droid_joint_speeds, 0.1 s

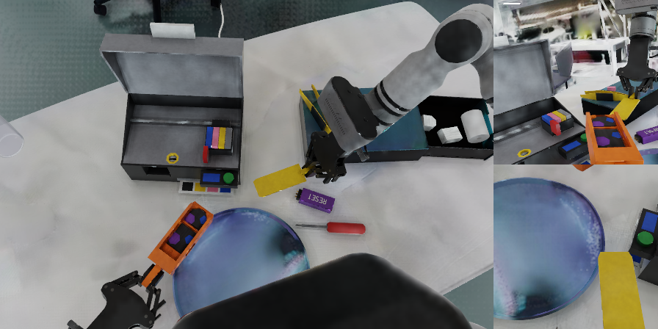R joints 30 84 -95 -85 79 92 -68, 321 -191 112, 2 45 -89, 100 1 3, 9. L joints 4 -63 163 108 139 -38 -162, 226 114 153, 59 -76 -27, -81 -58 -12, 10. Camera 101 10 725, 40 -14 -91, -34 -94 0

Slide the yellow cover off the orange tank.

[-0.64, -0.05, 0.14, -0.44, -0.19, -0.20, 0.42, 1.00, 0.00, 0.00, 0.00, 0.00, 0.00, 0.00, 0.00, 1.00]
